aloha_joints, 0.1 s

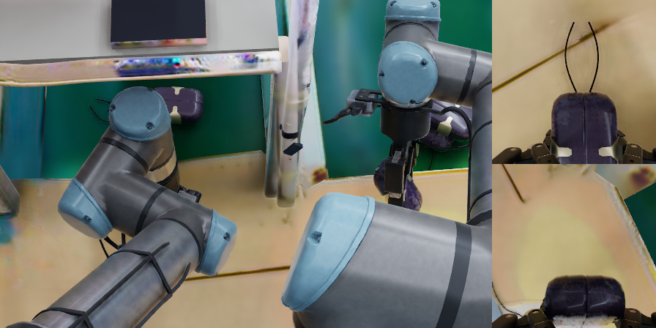R joints 71 -55 82 -85 -101 99, 539 -329 133, -54 -2 -84, 77 -42 -49, 65. L joints 59 -68 108 -131 -90 -5, 546 57 102, -1 0 -100, 44 90 0, 65. Camera 47 -52 1257, 44 -3 -90, -6 -100 0
[1.028, -1.181, 1.892, -2.278, -1.574, -0.083, 0.74, 1.236, -0.965, 1.425, -1.484, -1.767, 1.724, 0.75]

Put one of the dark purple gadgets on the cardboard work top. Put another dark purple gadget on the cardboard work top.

[0.914, -1.342, 2.110, -2.338, -1.575, -0.515, 0.57, 1.277, -1.039, 1.587, -1.443, -1.766, 2.373, 0.57]
